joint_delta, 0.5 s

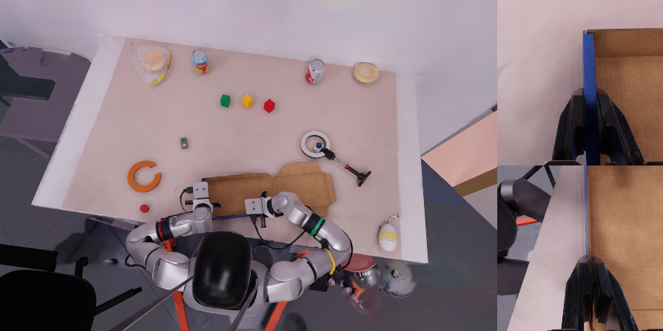R joints -56 -62 57 -23 33 30 55, 215 -38 39, -13 63 -77, 98 21 1, 3. L joints -31 52 -49 -39 -95 12 87, 272 132 26, 69 15 -71, 21 -98 -1, 9. Camera 2 -39 1057, 36 2 -93, 10 -99 2

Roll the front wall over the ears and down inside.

R487488521506520479491497 L503500498500508498489526
